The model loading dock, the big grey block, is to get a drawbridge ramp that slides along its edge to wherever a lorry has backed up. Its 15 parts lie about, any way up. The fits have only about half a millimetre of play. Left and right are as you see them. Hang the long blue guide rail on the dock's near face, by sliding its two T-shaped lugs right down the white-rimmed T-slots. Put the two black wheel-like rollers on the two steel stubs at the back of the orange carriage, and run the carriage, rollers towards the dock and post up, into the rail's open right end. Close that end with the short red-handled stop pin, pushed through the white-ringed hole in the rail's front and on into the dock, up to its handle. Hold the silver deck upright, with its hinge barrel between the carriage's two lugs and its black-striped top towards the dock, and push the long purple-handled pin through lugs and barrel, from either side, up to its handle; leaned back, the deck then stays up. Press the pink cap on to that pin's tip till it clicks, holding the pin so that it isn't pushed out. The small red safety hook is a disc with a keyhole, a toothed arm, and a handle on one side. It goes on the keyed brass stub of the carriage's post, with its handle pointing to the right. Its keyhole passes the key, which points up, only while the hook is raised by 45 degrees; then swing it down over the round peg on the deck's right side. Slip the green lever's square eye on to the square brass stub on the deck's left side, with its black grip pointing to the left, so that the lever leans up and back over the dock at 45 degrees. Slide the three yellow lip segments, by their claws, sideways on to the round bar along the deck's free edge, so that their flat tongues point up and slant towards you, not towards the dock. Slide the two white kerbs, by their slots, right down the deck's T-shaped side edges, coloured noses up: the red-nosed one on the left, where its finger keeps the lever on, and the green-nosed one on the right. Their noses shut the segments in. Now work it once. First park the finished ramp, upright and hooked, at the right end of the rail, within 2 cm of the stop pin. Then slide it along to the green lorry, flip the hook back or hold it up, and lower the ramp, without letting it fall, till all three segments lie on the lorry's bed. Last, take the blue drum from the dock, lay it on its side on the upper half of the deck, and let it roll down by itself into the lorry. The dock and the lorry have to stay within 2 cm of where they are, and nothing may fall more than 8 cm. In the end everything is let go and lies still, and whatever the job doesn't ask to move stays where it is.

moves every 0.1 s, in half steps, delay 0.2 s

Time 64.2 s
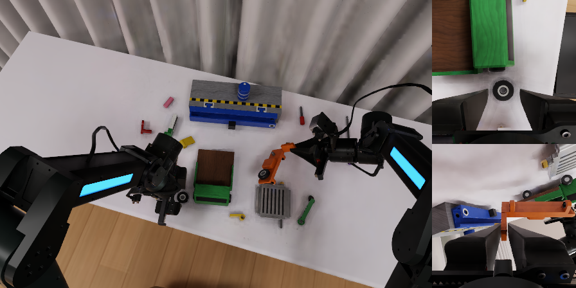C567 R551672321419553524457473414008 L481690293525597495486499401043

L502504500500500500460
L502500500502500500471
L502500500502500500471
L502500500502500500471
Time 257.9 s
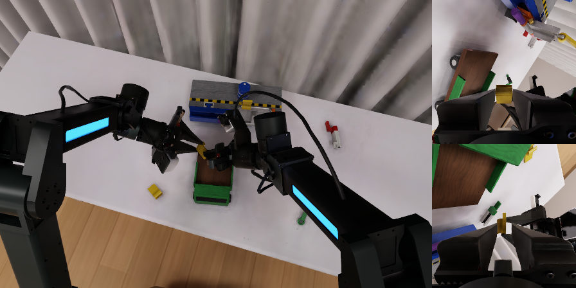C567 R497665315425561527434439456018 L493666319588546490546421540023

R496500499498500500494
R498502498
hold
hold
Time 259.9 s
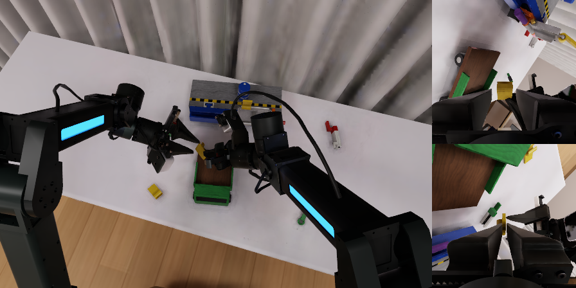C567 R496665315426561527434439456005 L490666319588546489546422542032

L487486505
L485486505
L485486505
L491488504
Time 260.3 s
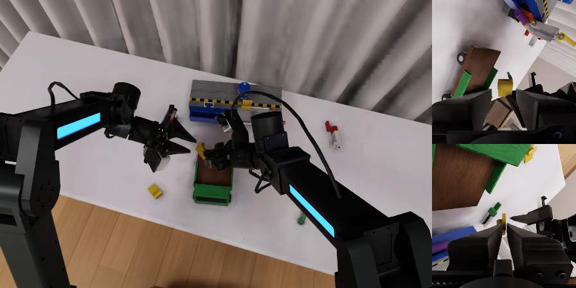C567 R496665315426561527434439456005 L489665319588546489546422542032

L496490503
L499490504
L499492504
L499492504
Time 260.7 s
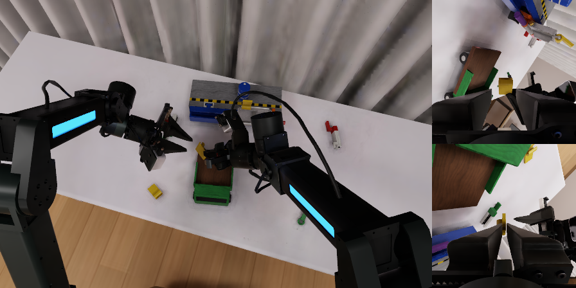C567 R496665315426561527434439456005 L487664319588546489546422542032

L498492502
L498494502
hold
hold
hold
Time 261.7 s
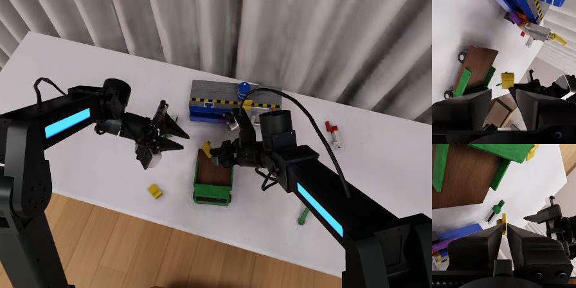C567 R501664316426561528433437461005 L484661320588547491546421541032

R611488516452538513496 L423484482489452541500
R608488521444546516496 L416482483491440540500
R599494520436550518496 L412482486493432538500
R584494523434550518496 L412482488496428533500
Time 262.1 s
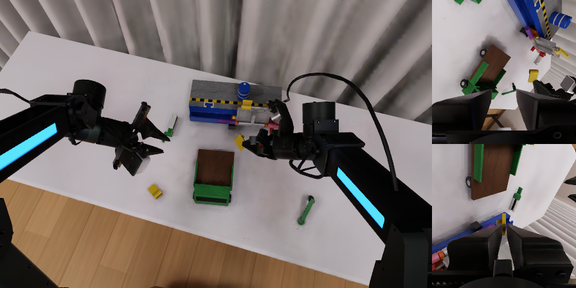C567 R522661320428563529432427492005 L472656315577564507550434555032

R576492525435552520496 L415478489499424529500
R568492526435552520496 L417478489504422520500
R566492528435554520496 L417476491509420515500
R556494528435554522496 L419476491512422510500
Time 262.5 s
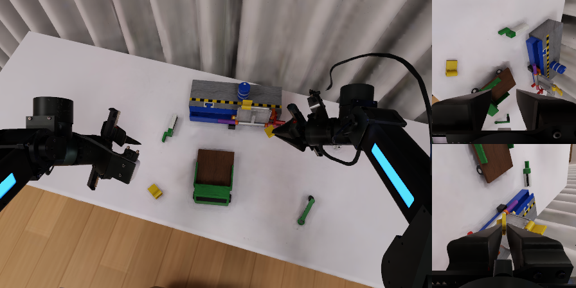C567 R539658327430566528446426540005 L457652311553578534534444576032

R546494528433556523496 L421474492515424505500
R526494532435554522496 L430476495518430501500
R510494535435554522496 L438476497518438499500
R486496533441548521496 L451478501518450499500
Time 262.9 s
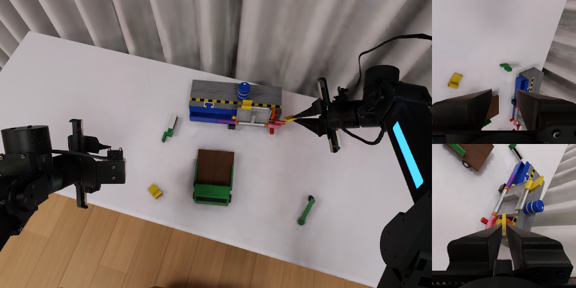C567 R549655335431567528475442577004 L443648307527577557501440580032

R471500530445544520496 L460480501516458497500
R456508516462530513496 L474484505512476498500
R446516504477516506496 L485488509508488501500
R465514500488506502496 L494492509506494501500
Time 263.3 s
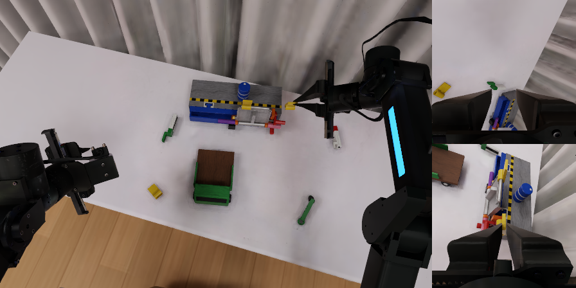C567 R548652343431567527504466594004 L436646305510573568479435573032

R488504500494504499496 L494492509506496501500
R504504497496504499496 L493492507506496501500
R505508495493504497496 L496492509506498501500
R504506497 L497494507
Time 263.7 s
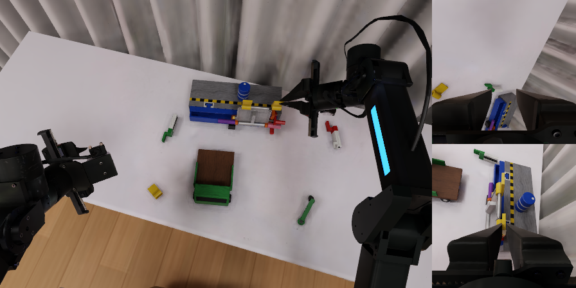C567 R541653344430567526508472596004 L435645305508572569476434572032

R502506498 L499496504
R499510496
R499512496
R499508496
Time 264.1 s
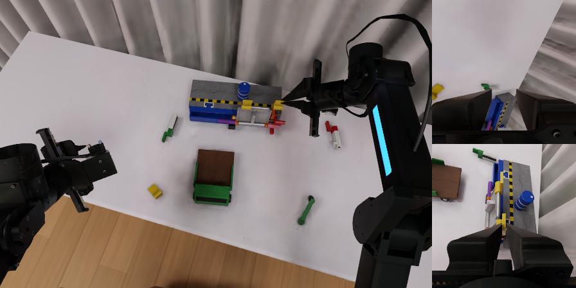C567 R542653344431568526509472596005 L434644306508570571476433570032

R500506498
hold
hold
hold
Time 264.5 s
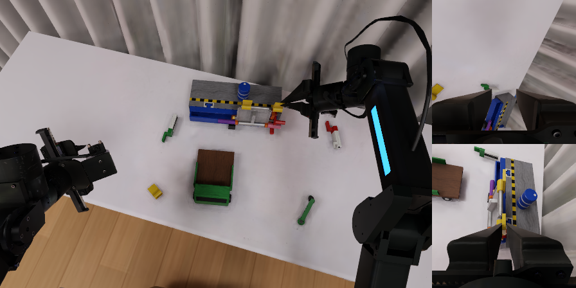C567 R542654343431568525509474596005 L434644306508570571476433570032

hold
R494500501502498502496
R490500502
R490498502
R494496501
R496496501
R498496500
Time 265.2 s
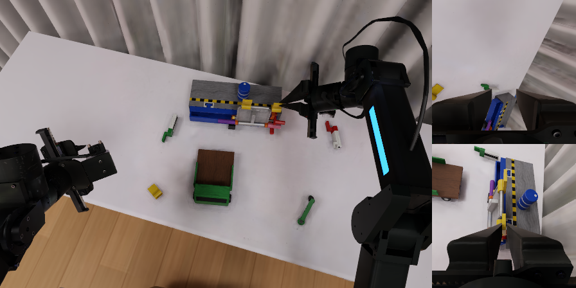C567 R541655344431568525509474596005 L434644306508570571476433570032

hold
R498496500
hold
hold
hold
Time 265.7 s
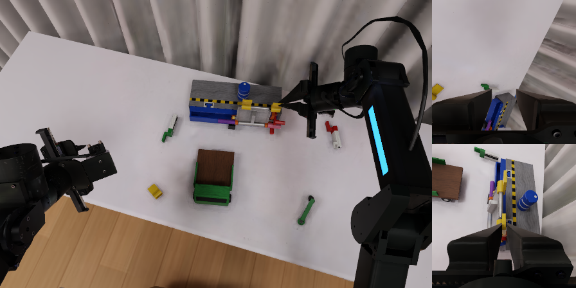C567 R541654343431568525508473596005 L434644306508570571476433570032

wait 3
R500500500
R500498498
hold
hold
R500496500
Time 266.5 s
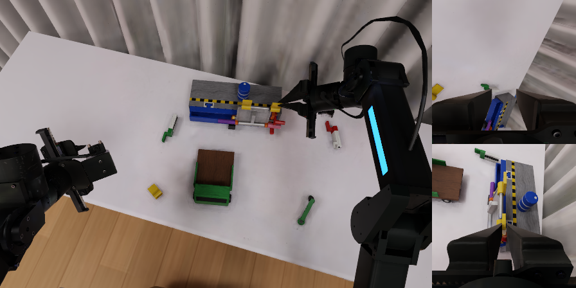C567 R540654343431568525508474596005 L434644306508570571476433570032

R502496500
R500496502
hold
hold
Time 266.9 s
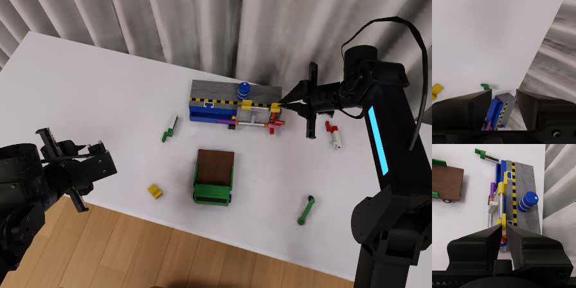C567 R540654343431568525508474596005 L434644306508570571476433570032

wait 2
R498502500
R494502501
R492502499498502498496
R490502500
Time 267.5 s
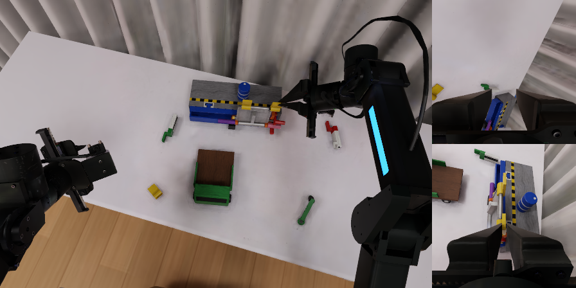C567 R540654343431568525508473596005 L434644306508570571476433570032

R490500500
R490500502
R490500502
R488500502
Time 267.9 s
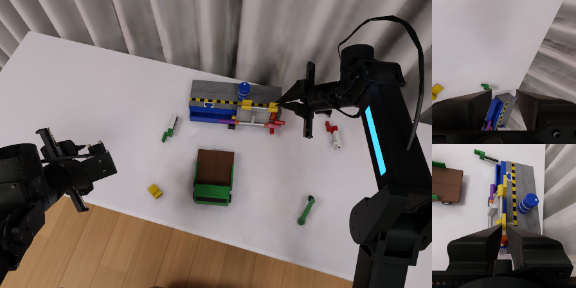C567 R539654343431568525509474596005 L434644306508570571476433570032

R486500503
R488500502
R486500503
R484500501
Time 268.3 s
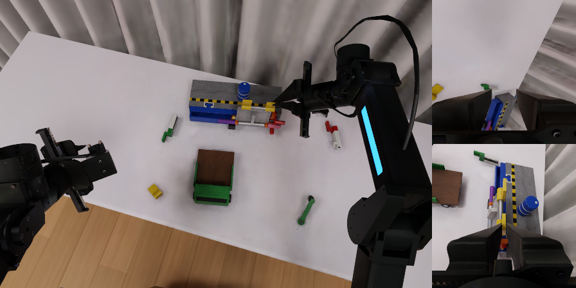C567 R537654344431568525509474596005 L434644306508570571476433570032

R488500500
R488500502
R486500503
R488500502
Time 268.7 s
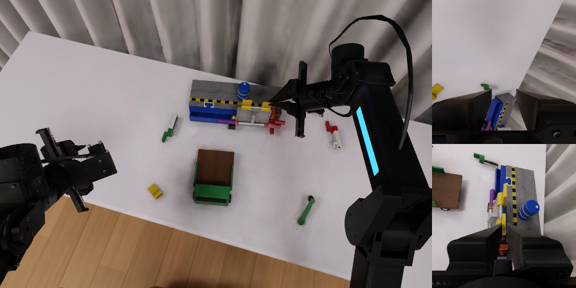C567 R535654344431568525509474596005 L434644306508570571476433570032

R486500501
R484500501
R488500502
R488500502
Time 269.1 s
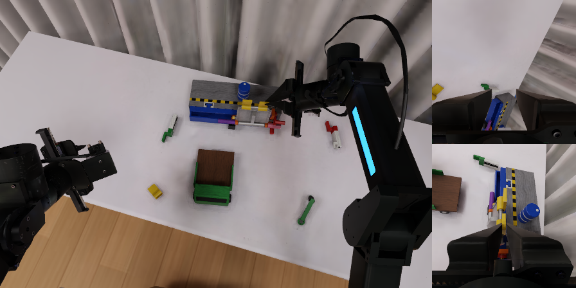C567 R532654344431568525509474596005 L434644306508570571476433570032

R486500503
R488500500
R486500501
R486500501
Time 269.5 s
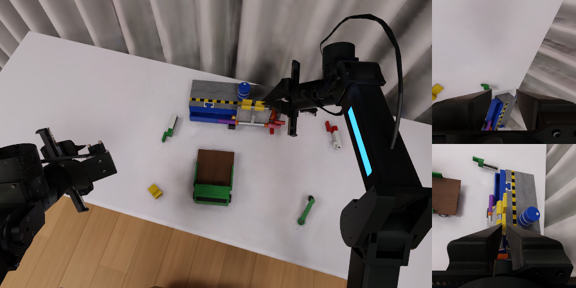C567 R530654344431568525509474596005 L434644306508570571476433570032

R488500502
R492500501
hold
hold
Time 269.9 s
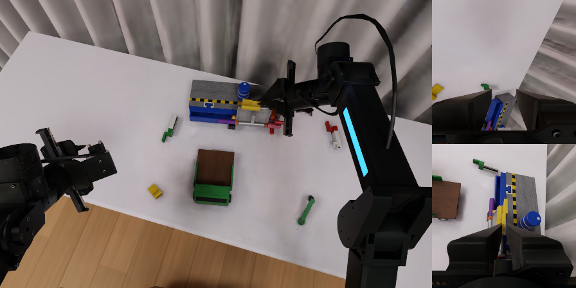C567 R528654344431568525509474596005 L434644306508570571476433570032

hold
R498500500500500500514
R500500500500500500510
R500500500500500500507
hold
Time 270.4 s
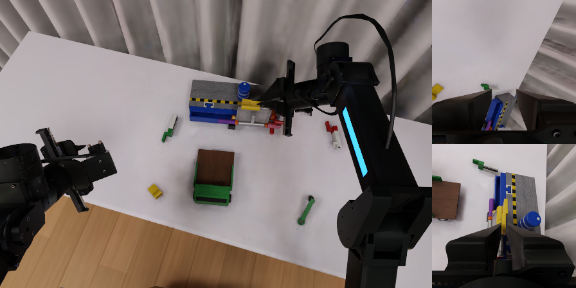C567 R528654345431568525509474596010 L434644306508570571476433570032

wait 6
R511488496 L506506497494492491500
R521478492 L511514494488484482500
R536470485502500500500 L521524490482472471500
R541468478506500497500 L526528489477462464500
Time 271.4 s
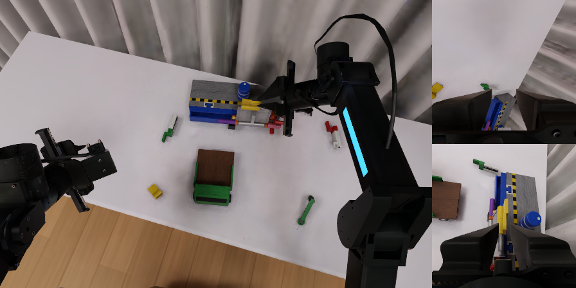C567 R528654344431569524509475596014 L435645306508571570472434570032

R547478457514502487500 L532534488472452456500
R552490442523502480500 L532538486469446455500
R567490433533504469500 L534540484467440455500
R580490426538506462500 L536540483468438459500
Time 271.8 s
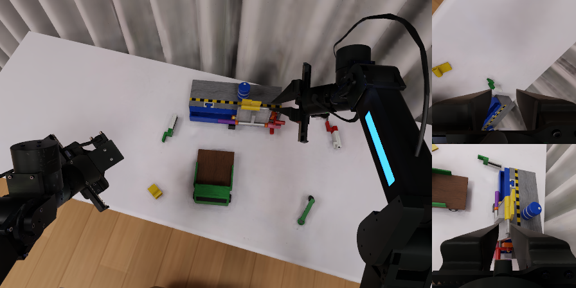C567 R536649337435571528509471595014 L440651304509579561443454568032

R585490421537508459500 L536540483469434463500
R585490421535508457500 L536540483468432467500
R585490421532508455500 L534540486468430471500
R585490419530508454500 L536540483469428475500
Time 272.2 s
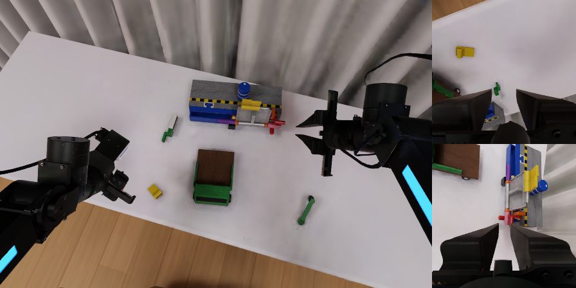C567 R550648320453576544505452587014 L447658301509588547413484547032

R587490419526510453500 L536542483472426481500
R586490417523510451500 L534542484473424485500
R586488417521512451500 L534542484475422488500
R584488415518512452500 L533542482478422492500
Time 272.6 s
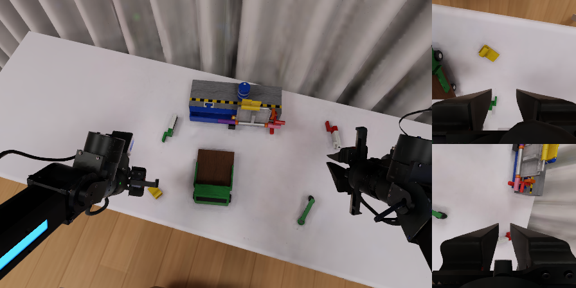C567 R565647303477577559495438579014 L455666299506595532400503507032

R578488425514512455500 L531542482481422497500
R569490432511510459500 L529542482482422503500
R555490447508508466500 L524538485487430506500
R545492457507506472500 L520536486489436508500
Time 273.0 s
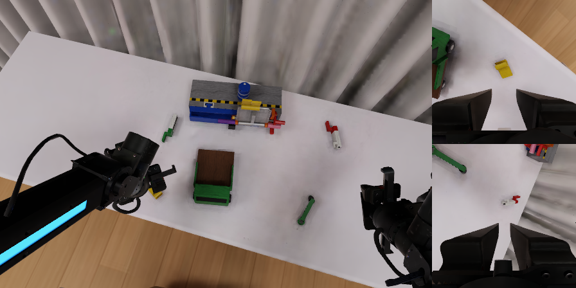C567 R579645287503574567483434573014 L462674296498598519408506461032

R527494479505502483500 L505540493495460507500
R513494494502500491500 L493548497497480507500
R504494501 L488532500499492506500
R504494501 L490514502501498506500
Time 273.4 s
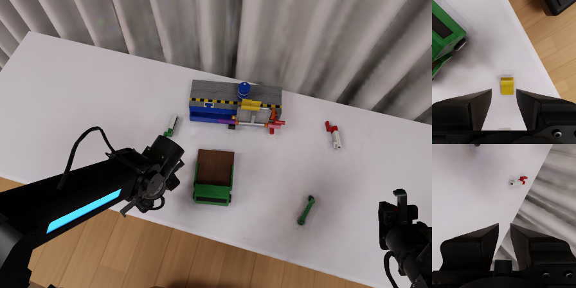C567 R585645280515571569477435572014 L467681294492599512426502433032

R504494501 L490502500501500506500
R504494501 L489502498499500506500
R502496502 L489502496499500506500
R502496502 L489502498499500506500
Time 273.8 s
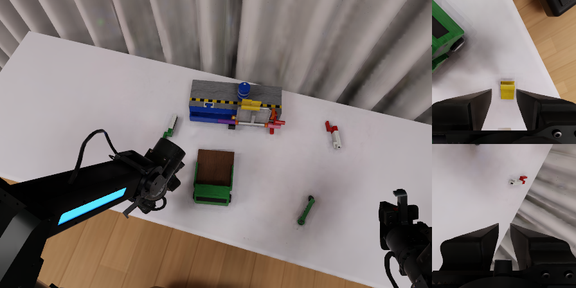C567 R586645280515571569477435572014 L467684295492599512427502432032

L491502498
L493502497
L497502496
hold
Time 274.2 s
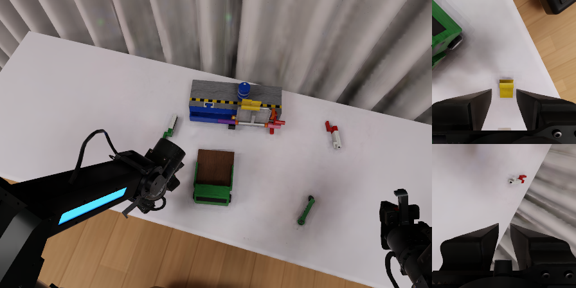C567 R586644280516570569476435572014 L466684295490599513427501432032

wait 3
L496510501
L494520501
L498518502
L501514506
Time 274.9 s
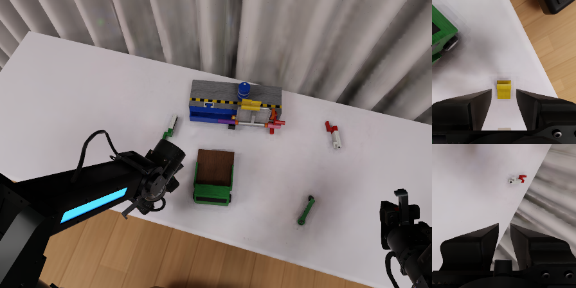C567 R586644280516570569476435572014 L465685294488599511427499432032

L501512508
L501512506
L501510506
L501510504
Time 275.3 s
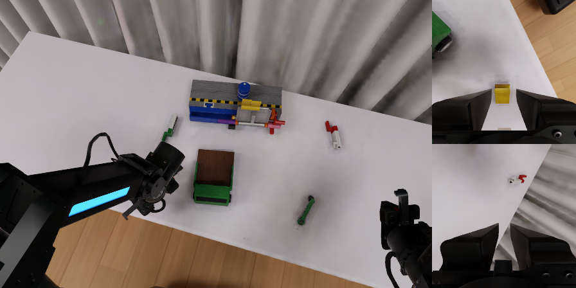C567 R586644280516570569476435572014 L465688294488599511427499431032

L501510504
L503510504
L503506506500502500468
L503502504500502500468
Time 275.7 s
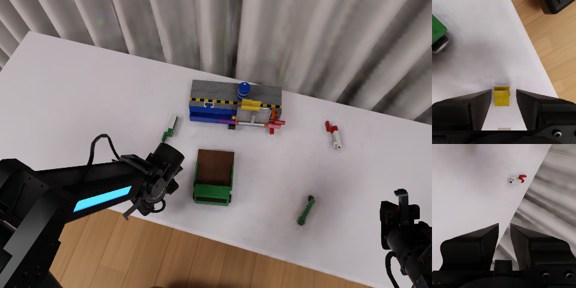C567 R586644280516570569476434572014 L464690294488599511427499432032

L503500504502502500478
L503500504502502500478
L501500504502502500478
hold
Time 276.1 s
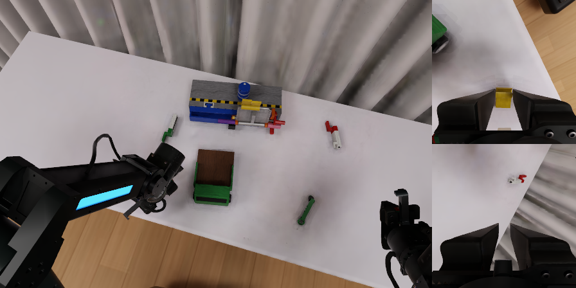C567 R586644280516570569476434572014 L464691295488599511427499432023

hold
hold
hold
R479504510500502512500 L502484502
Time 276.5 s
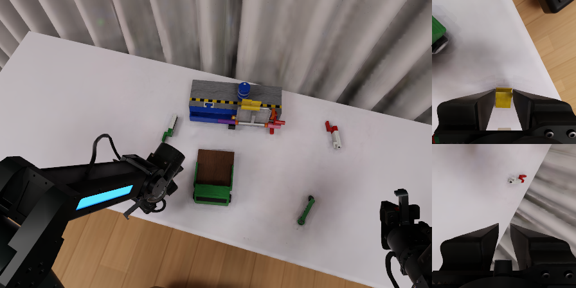C567 R586644280516570569476434572014 L464691295488599511426499432023

R459506520498502525500 L502468502
R432510531496504543500 L507448505505508495490
R414514538494506556500 L512440510509516492490
R396518544488508565500 L528430517520534486490
R388518545483512570500 L539424521527548481490
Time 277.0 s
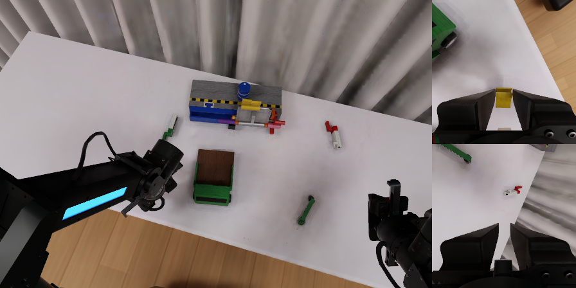C567 R578645285505573569488432573014 L465684296490598515425503434023

R384518546475514572500 L550428529539558479490
R384518546468516571500 L558438536547564479490
R384518544462516568500 L562450537552564484490
R386520542457518567500 L563454543557564487490
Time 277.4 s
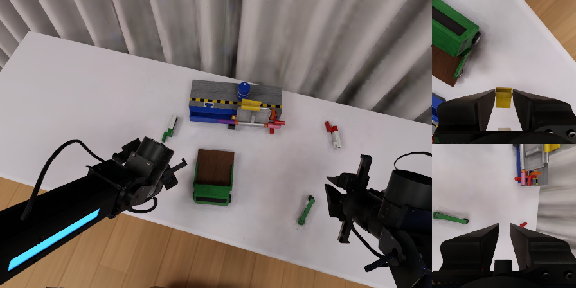C567 R558647295478576561518442579014 L470672300507594534411521460023

R385520540451518564500 L563458543561562491490
R385520540446518561500 L563458543566560494490
R385518538439518554500 L563466543571556497490
R387520535434518551500 L563472541571552499490
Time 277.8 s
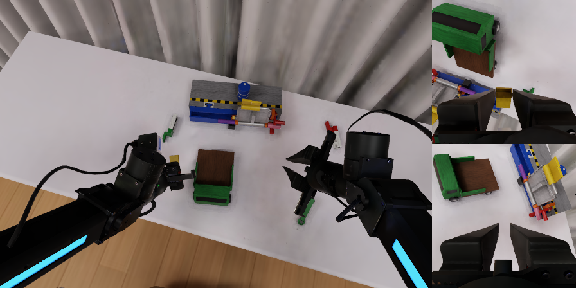C567 R537650305454576545542474587014 L479667306528578556405532504022

R388522531429518546500 L558484536567544500490
R391522528426518542500 L555490535563538499490
R402522520431516533500 L546496526555530500490
R413522514436514526500 L539496521547526499490
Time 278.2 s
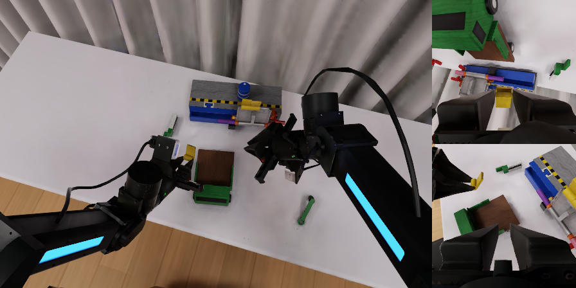C567 R517652315435572524552518583014 L487667312545555571411521540022

R435532500454510517500 L527490511530516497490
R449540489471506509500 L517484505515510495490
R471530487485504505500 L513482504508506497490
R486516490491502504500 L510490500504506497490
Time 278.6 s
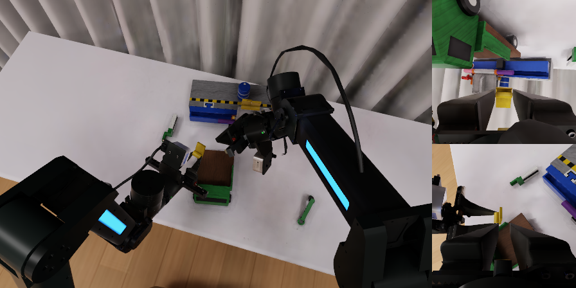C567 R502656320427568510553547571014 L492670315552539576416509553022

R496510489490502502500 L510492498502506498490
R498510488488500502500 L510492498501506496490
R498510488488500502500 L506494499
R497510486490500502500 L504494501
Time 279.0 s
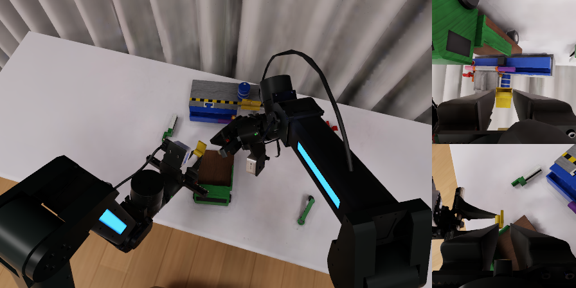C567 R500657321427567510553548570014 L492669315554538575417509555022

R498508488492500501500 L502496500
R499504492
R499502496
hold
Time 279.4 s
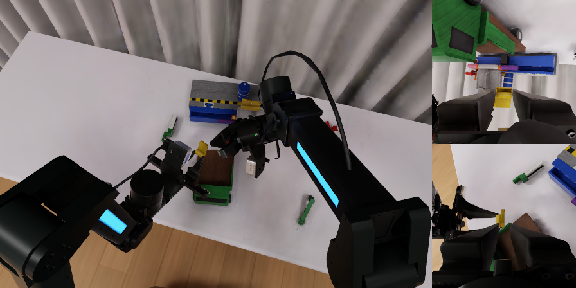C567 R500658319426567508553550568014 L493668315555537575418510556022

hold
hold
hold
R492506499504504501500
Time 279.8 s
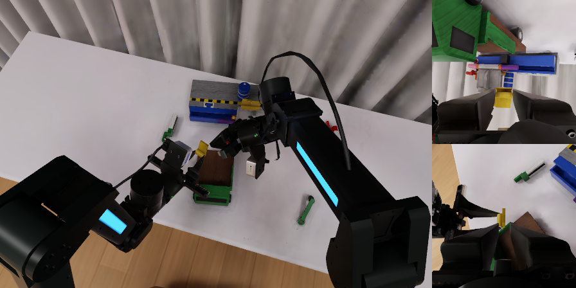C567 R500659319426567507553551568014 L493668315556537575418510556022

R485510497507508503500
R486506499507508503500
R487500506506504501500
R487502508
R493506505
